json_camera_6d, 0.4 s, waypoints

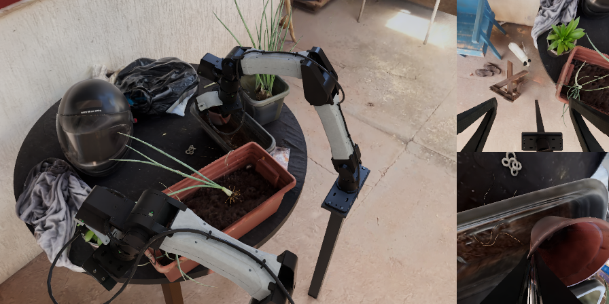R -13 -124 1439, -12 52 84, -36 -81 45, 6. L -222 207 873, -40 42 81, 53 -62 58, 98. Camera 1090, 0 -68 -73
{"right": {"position": [-0.013, -0.124, 1.439], "rotation": [-0.925, 0.252, -0.283, -0.361, -0.814, 0.454], "gripper": 0.006}, "left": {"position": [-0.222, 0.207, 0.873], "rotation": [-0.744, -0.667, -0.025, 0.533, -0.616, 0.580], "gripper": 0.098}}

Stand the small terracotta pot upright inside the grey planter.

{"right": {"position": [-0.016, -0.101, 1.459], "rotation": [-0.920, 0.289, -0.266, -0.387, -0.784, 0.485], "gripper": 0.001}, "left": {"position": [-0.222, 0.206, 0.873], "rotation": [-0.744, -0.668, -0.026, 0.533, -0.616, 0.581], "gripper": 0.098}}
